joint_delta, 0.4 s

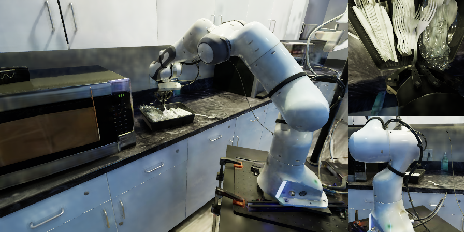R joints -12 45 -29 -84 23 137 7, 632 -450 101, 16 -17 -97, 81 58 3, 10. Camera 230 618 511, 26 -87 -41, -96 -29 0

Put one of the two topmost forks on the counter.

R509494485511479473507490
